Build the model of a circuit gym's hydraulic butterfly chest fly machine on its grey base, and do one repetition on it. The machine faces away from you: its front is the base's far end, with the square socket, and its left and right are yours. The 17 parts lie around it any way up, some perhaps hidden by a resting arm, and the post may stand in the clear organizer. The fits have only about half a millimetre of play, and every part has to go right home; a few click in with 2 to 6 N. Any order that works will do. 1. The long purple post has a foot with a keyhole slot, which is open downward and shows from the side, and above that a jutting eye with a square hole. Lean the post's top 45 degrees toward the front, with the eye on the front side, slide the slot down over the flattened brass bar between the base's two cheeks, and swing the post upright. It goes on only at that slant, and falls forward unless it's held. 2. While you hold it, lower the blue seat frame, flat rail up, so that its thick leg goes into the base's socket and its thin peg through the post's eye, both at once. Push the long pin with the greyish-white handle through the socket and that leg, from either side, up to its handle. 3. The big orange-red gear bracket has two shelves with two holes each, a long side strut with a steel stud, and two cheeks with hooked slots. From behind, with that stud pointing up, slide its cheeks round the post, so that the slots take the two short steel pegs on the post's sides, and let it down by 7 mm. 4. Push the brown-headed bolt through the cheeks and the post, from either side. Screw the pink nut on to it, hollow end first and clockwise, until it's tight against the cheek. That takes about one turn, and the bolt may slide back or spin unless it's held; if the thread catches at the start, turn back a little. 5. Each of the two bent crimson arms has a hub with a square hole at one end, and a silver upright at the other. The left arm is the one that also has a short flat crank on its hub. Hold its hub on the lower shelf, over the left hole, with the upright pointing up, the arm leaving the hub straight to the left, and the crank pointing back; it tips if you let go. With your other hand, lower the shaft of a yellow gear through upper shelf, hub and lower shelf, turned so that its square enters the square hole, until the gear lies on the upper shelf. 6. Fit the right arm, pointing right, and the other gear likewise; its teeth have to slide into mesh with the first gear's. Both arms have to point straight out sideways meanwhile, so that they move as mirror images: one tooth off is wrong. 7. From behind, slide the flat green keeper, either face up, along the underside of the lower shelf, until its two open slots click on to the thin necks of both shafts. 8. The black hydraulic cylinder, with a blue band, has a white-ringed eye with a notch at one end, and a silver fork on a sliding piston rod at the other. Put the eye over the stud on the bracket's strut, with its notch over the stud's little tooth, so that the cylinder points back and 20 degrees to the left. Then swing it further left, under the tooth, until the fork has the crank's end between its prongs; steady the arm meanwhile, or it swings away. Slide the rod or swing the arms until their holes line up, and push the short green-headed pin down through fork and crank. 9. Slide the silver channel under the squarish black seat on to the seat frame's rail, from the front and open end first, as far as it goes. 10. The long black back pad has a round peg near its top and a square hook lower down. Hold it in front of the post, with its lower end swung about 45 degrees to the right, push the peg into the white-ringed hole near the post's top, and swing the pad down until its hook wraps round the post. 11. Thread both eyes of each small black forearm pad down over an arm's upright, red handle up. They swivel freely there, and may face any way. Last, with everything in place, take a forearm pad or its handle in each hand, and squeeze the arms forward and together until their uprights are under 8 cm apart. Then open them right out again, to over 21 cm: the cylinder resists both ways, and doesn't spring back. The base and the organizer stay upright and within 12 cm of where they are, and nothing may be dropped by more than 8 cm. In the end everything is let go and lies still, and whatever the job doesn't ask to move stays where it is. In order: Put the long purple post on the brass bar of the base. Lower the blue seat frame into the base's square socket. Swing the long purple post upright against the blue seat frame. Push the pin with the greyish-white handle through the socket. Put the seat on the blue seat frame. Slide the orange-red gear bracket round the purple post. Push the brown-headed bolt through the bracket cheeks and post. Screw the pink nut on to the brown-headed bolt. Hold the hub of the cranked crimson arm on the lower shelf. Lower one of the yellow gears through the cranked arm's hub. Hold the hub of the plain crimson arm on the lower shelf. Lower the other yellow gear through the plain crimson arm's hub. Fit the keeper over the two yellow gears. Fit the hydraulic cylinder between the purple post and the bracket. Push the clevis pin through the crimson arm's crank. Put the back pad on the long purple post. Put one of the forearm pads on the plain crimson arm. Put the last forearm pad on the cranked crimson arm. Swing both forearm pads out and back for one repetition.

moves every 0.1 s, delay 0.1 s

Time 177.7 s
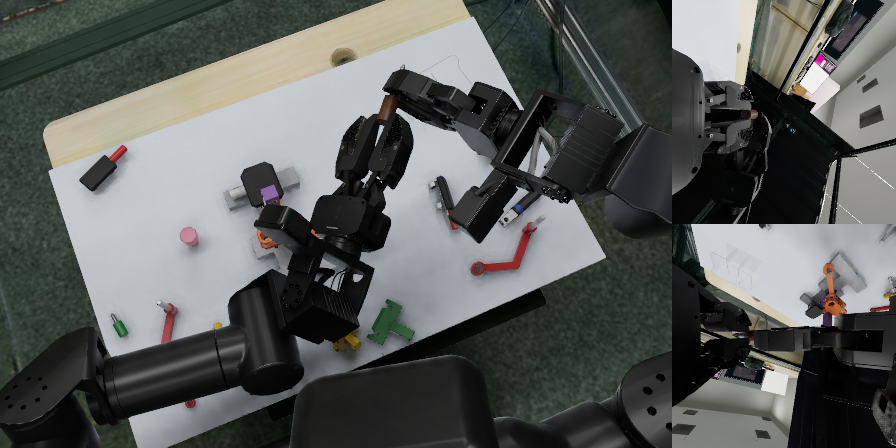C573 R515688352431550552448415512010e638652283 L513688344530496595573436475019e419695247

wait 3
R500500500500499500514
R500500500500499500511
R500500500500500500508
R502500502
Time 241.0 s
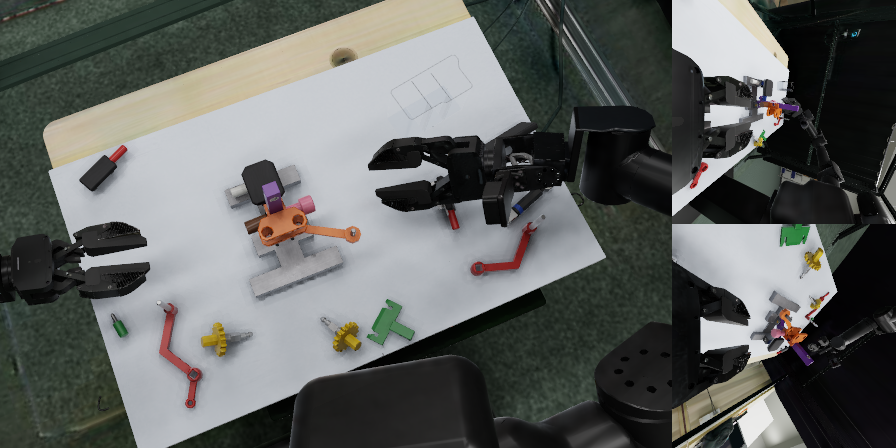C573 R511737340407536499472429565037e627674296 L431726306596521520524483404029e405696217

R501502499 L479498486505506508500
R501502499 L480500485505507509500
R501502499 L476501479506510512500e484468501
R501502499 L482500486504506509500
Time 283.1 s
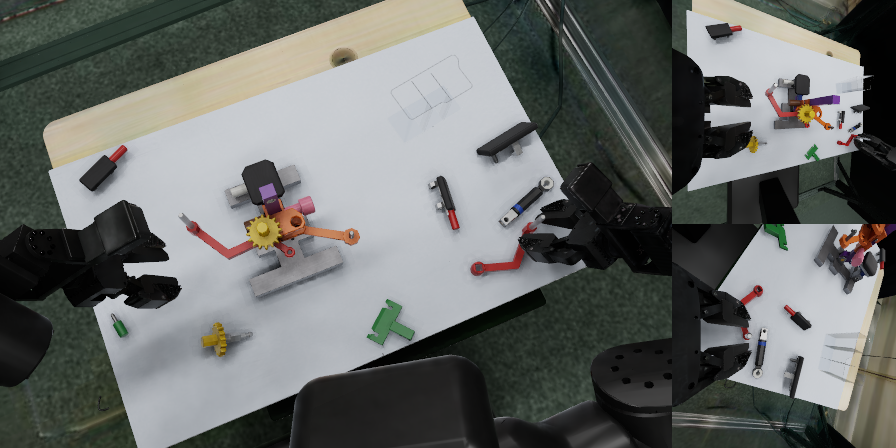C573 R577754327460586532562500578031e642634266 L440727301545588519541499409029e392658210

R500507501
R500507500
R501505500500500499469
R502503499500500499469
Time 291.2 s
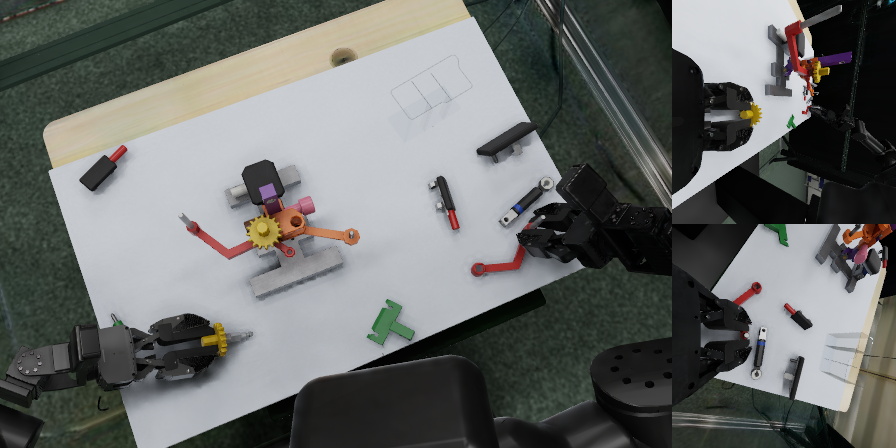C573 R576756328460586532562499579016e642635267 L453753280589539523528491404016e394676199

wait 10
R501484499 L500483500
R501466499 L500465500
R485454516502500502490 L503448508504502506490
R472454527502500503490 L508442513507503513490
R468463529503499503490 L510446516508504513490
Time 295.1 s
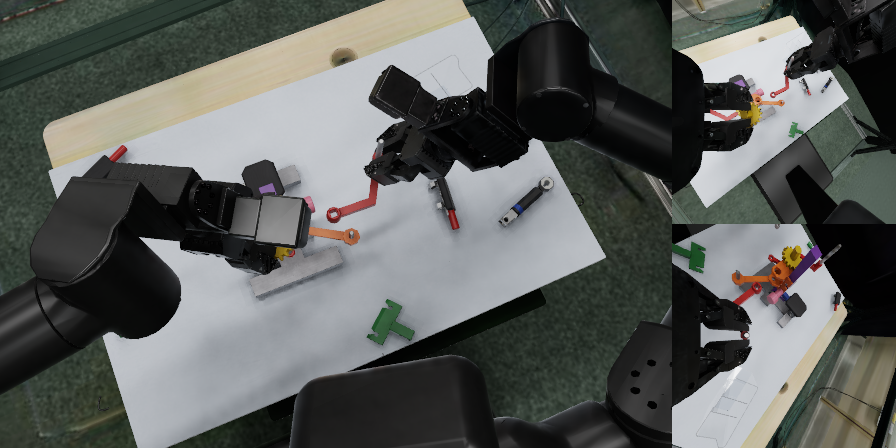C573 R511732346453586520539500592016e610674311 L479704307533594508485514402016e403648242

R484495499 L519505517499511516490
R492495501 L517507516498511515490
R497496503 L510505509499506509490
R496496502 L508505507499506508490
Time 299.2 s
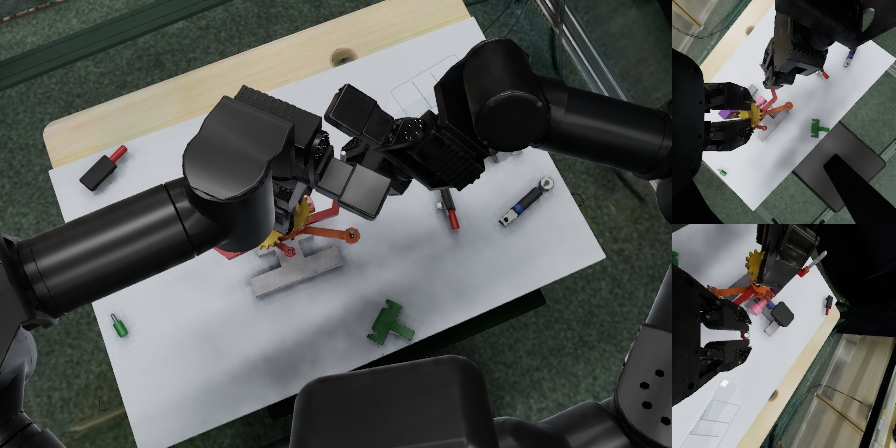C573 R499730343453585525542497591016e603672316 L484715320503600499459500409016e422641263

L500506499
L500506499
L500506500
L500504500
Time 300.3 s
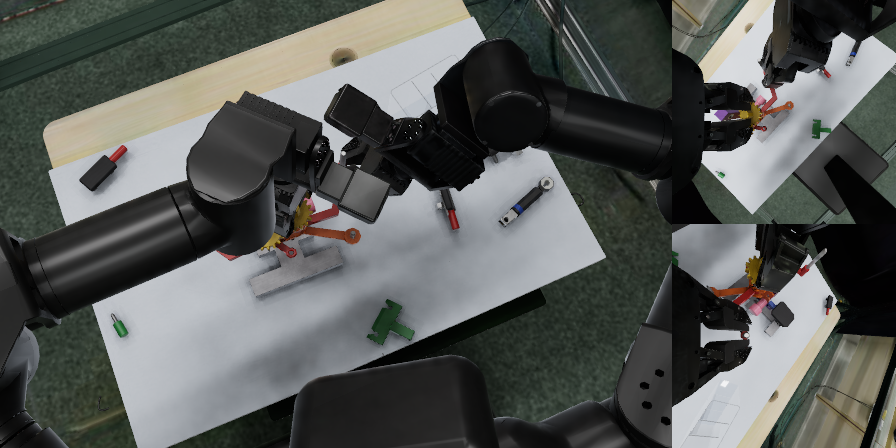C573 R498731342453585525542497591016e603672316 L483718320503600499459500409016e422642263

hold
L501503499501500501490
R501500500501499501490 L501507499501499502490
L502507499501500502490
L500508498
L499510498
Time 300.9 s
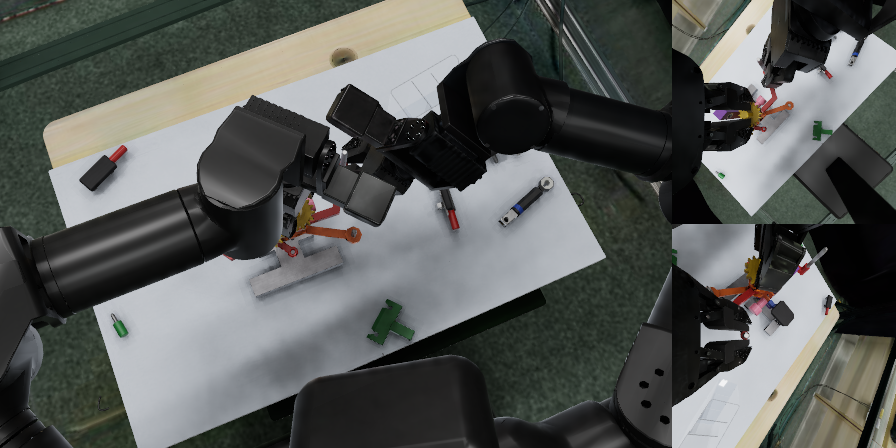C573 R499731343452584525542496591016e603672315 L484718320501600501459501409016e423642264

R500500498 L498511498
R500501498 L498513498
R500501498 L498514498
R500501498 L498515498
R500501498 L497515497
R500501498 L497514498
R500501498 L497514498
L497514498
L497514498
L497514498
L497514498
L497514498
L497514498
L497514498
L497514498
L497514498
L497514498
L498507499
L500500500500500500490
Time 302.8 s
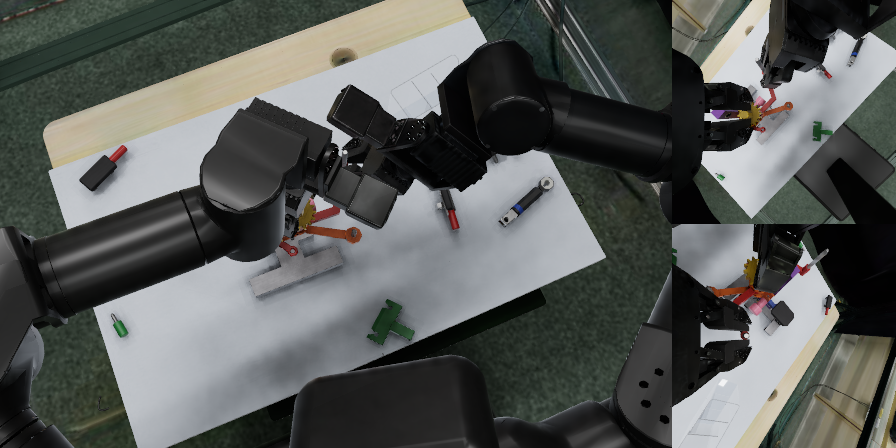C573 R499731343452584525542496591016e604672315 L485719320501600502459502409016e423642264

hold
hold
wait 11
R501501501499499501490 L500499501499497501490
R502502501498498502490 L500497501497494501490
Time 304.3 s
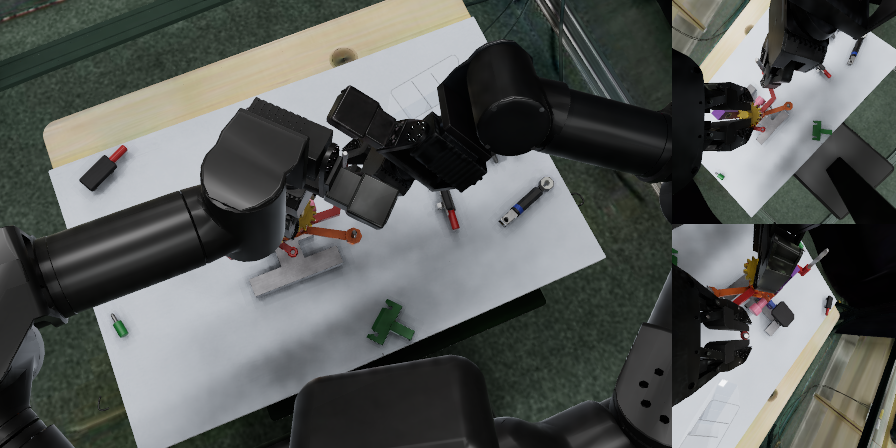C573 R499731343452584525541497591016e604672315 L485719320501600501459501409016e423642264

R502501502 L500498501498496501490
R502499504 L499497503
R502499504 L499499503
R502499504 L498501503
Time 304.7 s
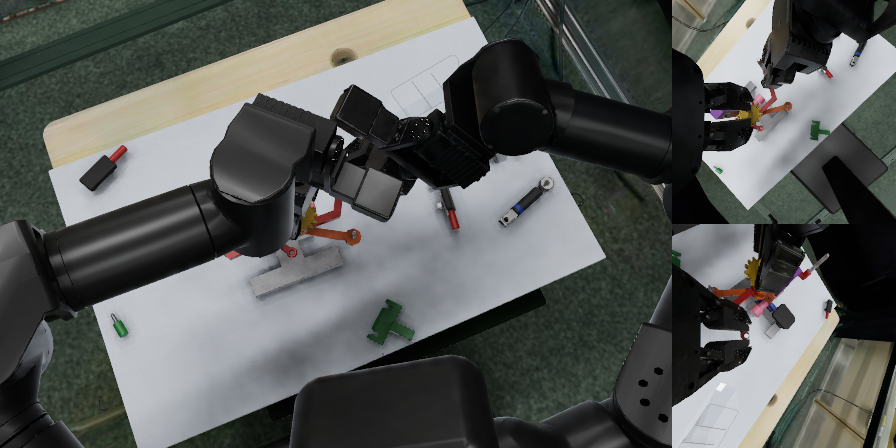C573 R499732342450584522539500592016e605672314 L485719319500600498463498407016e425642266

R502499504 L499501502
R502499504 L499501502
R502499504 L499501503
R501499504 L499501503
R501499503 L498500503
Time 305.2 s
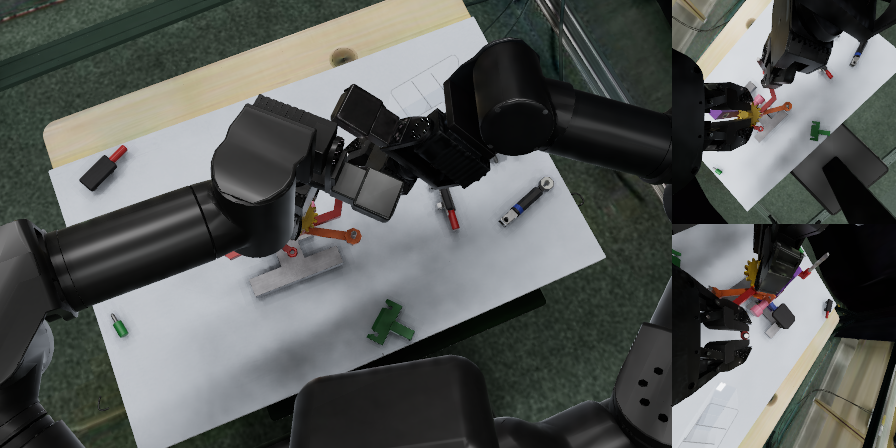C573 R499732342450584522539499592016e605672314 L485719320500600498463498407016e425642266

R501499502 L498500503
R501499502 L497500502
R500499502 L497500501e496505498
R500499502 L498501501e497505499
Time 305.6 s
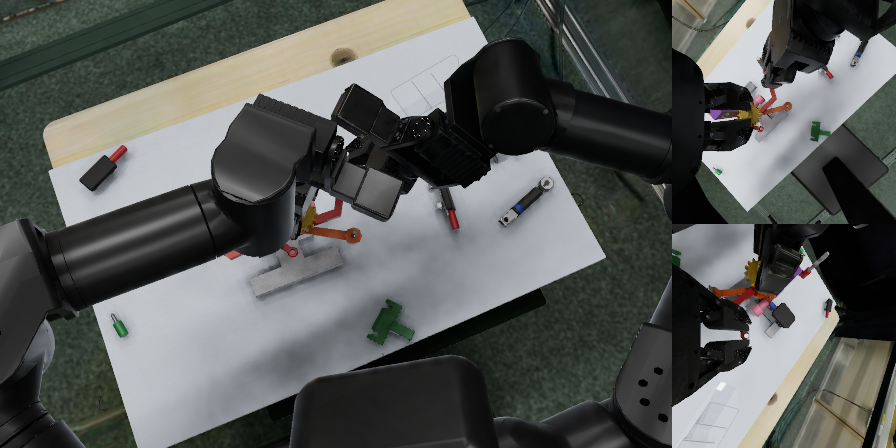C573 R499732342450584522539499592016e605672314 L485720320500600498463498407016e425642266

hold
R501499502
R501499502
R500499502
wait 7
R501500500501502500490 L499501500500503498490
R501499500501503499490 L499501500499506497490
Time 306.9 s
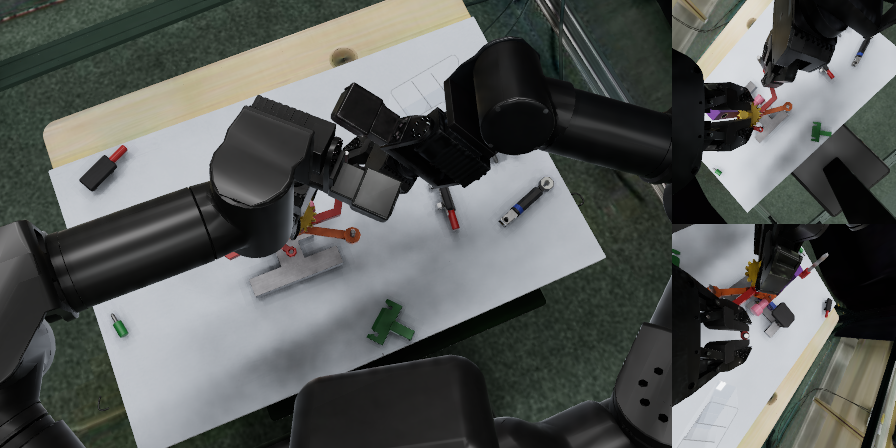C573 R499731343450584523540499592016e605672314 L485720320500600498462499407016e425644266

L499503499499504498490
L500505499
R500501500 L501506499
R500502500 L501506499
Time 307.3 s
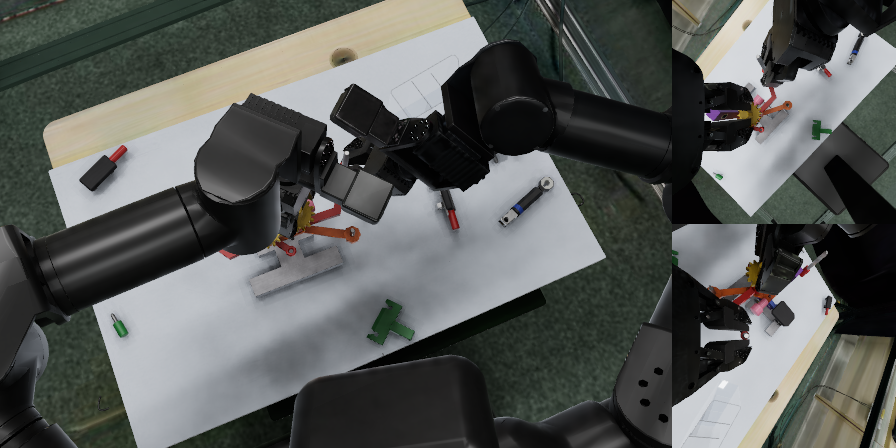C573 R499731343451584524542498591016e605672315 L484720320502600498459499409016e423645265

L501507499
L501507499
L500505499
L500504499
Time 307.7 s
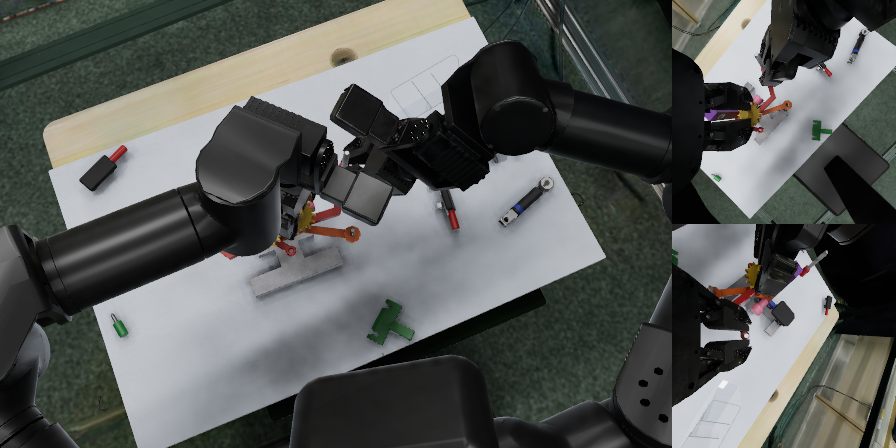C573 R499731343451584524542498591016e605672315 L484722320503600498459499409016e423646265

L500502499
L500502499
L500502499
L500502499
L500502499
L500502499
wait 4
R499500501 L500501500499499500490
R498500501499499499490 L499501501498499499490
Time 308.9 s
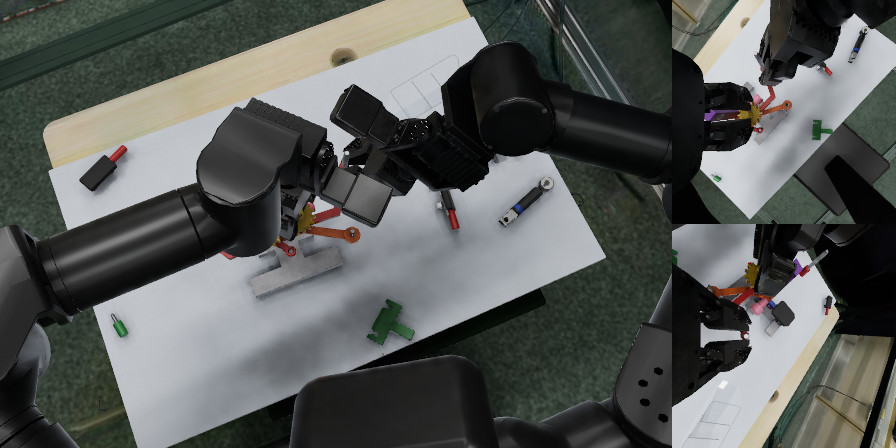C573 R499731343451584524542498591016e604672315 L484723320503600498459499409016e423646265

L499502501
L499503500
L500504500
L500505500
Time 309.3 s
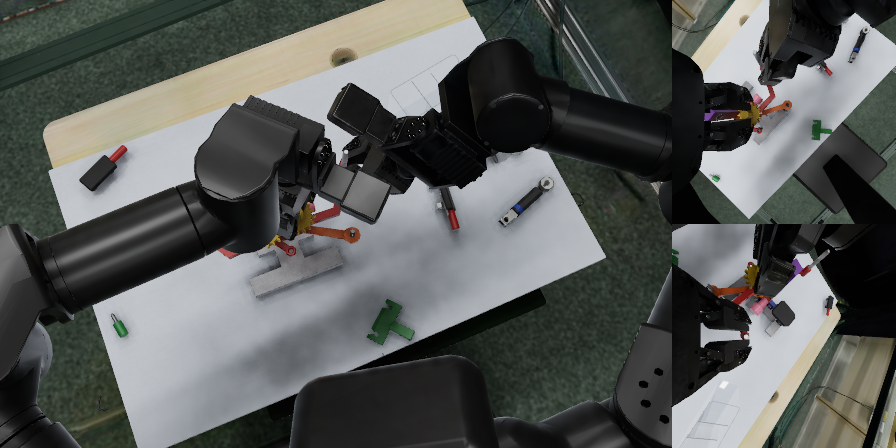C573 R499732343452585523541498591016e603672315 L484723320503600497459498409016e423646265

L499504500
L500501500
hold
hold
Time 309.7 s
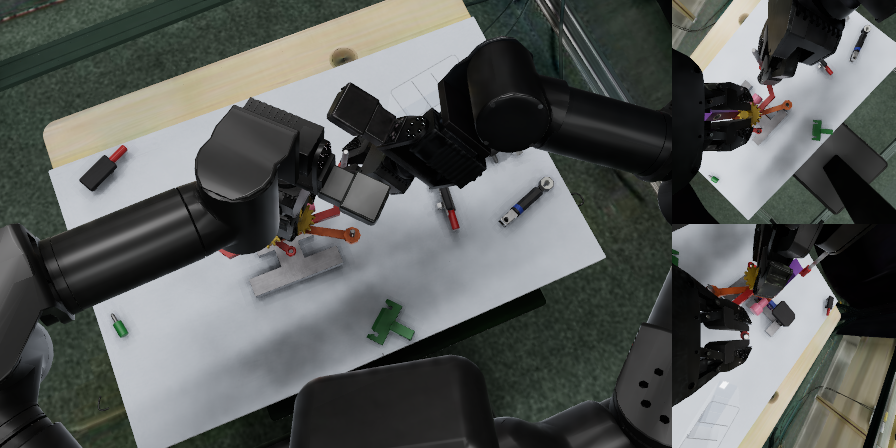C573 R499732343452585523541498591016e603672315 L484725320503600496459498409016e423647265

R500499500500500500518 L500501500
R500500500500500500518 L500503500
R500500501500500500515 L500504500
R500500501500500501507 L500504500499501500490
L500502499
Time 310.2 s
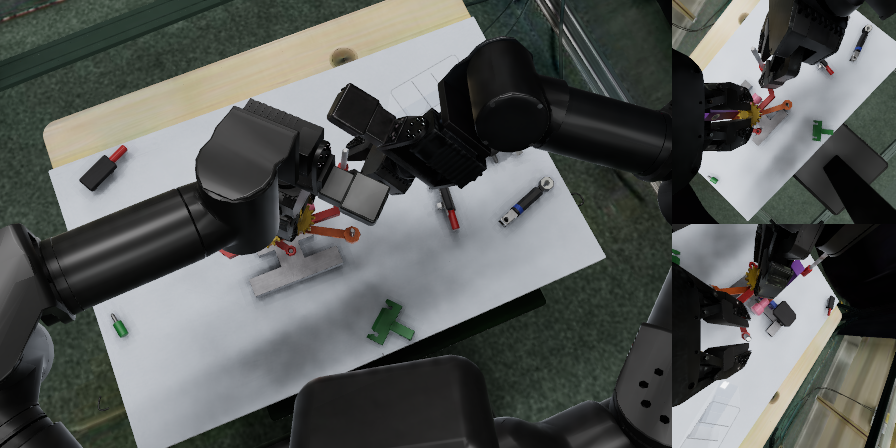C573 R499732343452585523541498591032e603672315 L484725321503600496459498409016e423647265

hold
R498498501
R498498501
hold
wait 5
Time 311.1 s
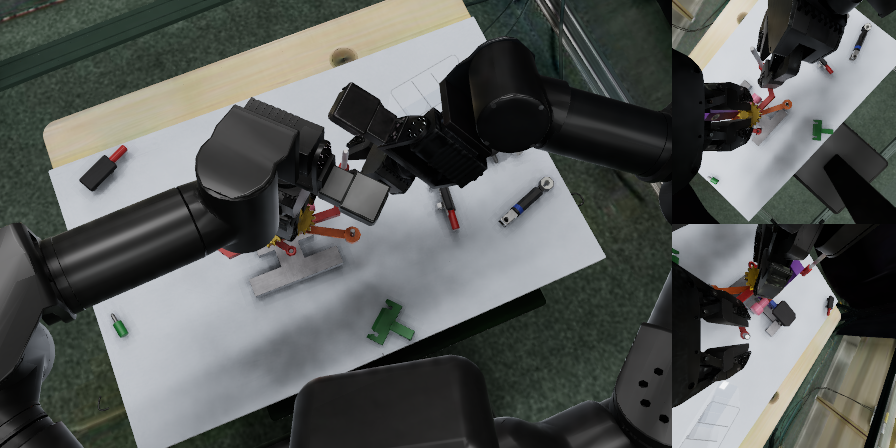C573 R499732343452585523541499591033e604672315 L484726321503600496458498409016e423648265

L500500500500500500514
L500500500500500500511
L500499500500500500509
hold
L500498501
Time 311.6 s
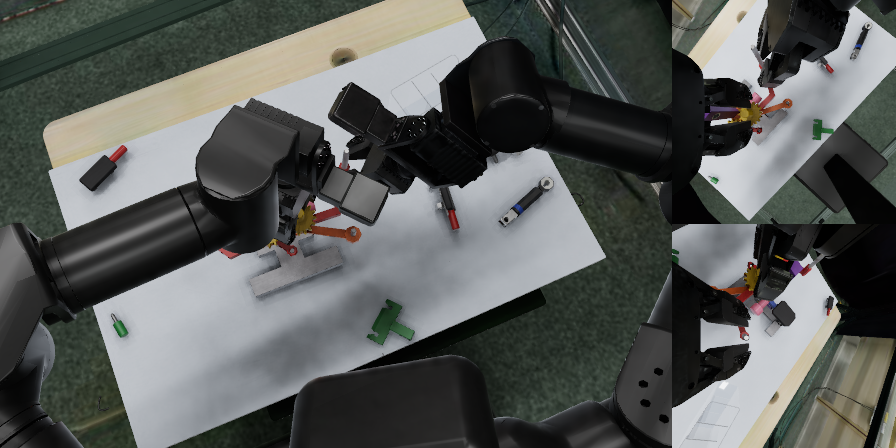C573 R499732343452585523541499591033e604672315 L484726320503600496458497409025e423648265

L501498501
L501498501
L501498501
L501498501
L501498501
L501498501
L501498501
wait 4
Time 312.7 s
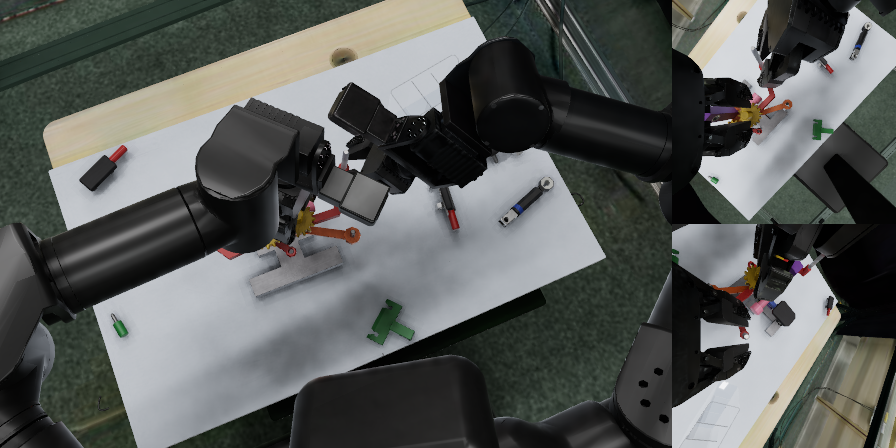C573 R499732343452585523541499591033e604672315 L484726320503600496458497409026e423648265

hold
hold
R504493498 L500493501
R508486497 L500485501
R511481498 L500481502
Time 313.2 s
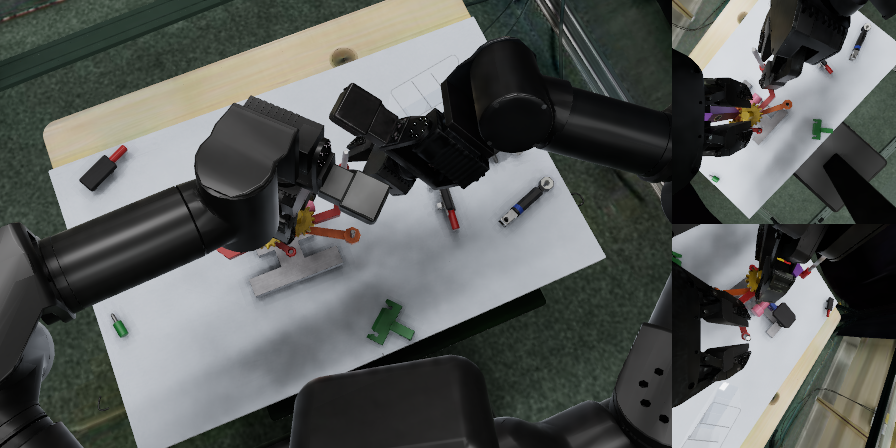C573 R500731342452585522541499591033e605671315 L484724320503600495458497409026e423647265

R511481497 L500481502
R510481497 L499481502
R511481497 L499481502
R511481498 L496476502506501495500
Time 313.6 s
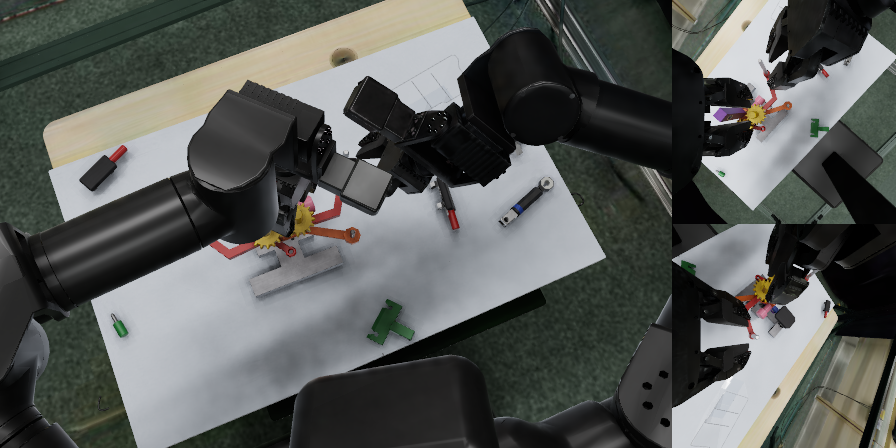C573 R504723340452585522541500591033e608668314 L484716321503600495458497409026e422643264

R511481497 L493471501512503490500
R507489499 L487471500514503489500
R503496501 L485475499514503489500
L480479498515503490500
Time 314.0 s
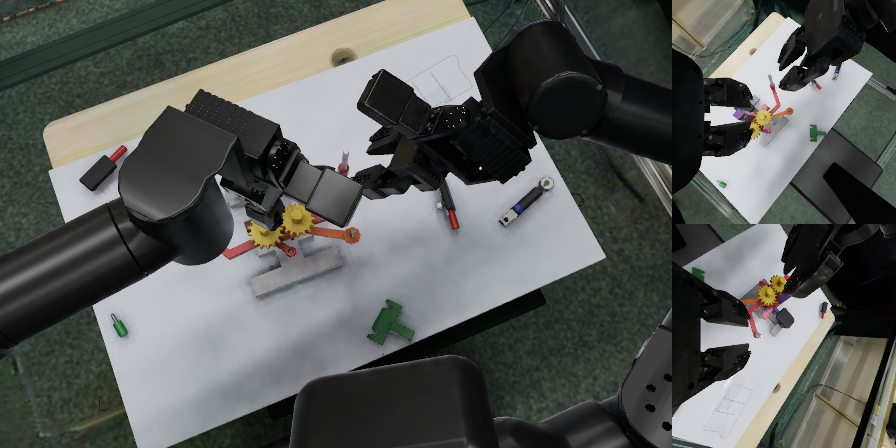C573 R507717339451584523541499591033e611665313 L481705322516598512456518412026e412642253

L477483497515503490500
L474487497514503490500
L472491497514503490500
L470496496514503490500
